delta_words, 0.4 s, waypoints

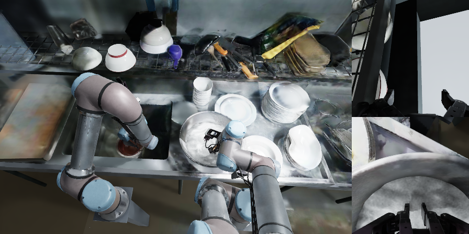R 215 934 399, -6 99 13, -92 0 -38, 25. L -323 696 685, -34 -88 32, -6 -32 -95, 87. Camera 1002, 0 83 55, 100 1 0

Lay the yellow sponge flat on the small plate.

R left 2 down 3 near 6 ccw 1 tipright 1 close 1 L right 0 open 1
